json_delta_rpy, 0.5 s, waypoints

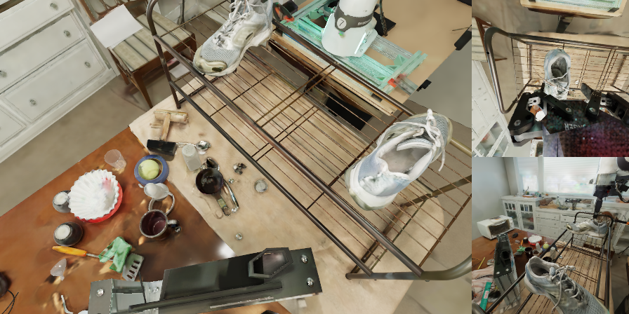R 426 -62 447, 1 1 -100, -10 100 0, 89. Camera 833 361 790, -30 -35 -89, -75 66 -1

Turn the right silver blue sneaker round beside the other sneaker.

{"arm": {"position": {"x": 4.9, "y": -1.0, "z": -46.4}, "rotation": {"roll": 0.0, "pitch": 0.4, "yaw": 1.9}}}
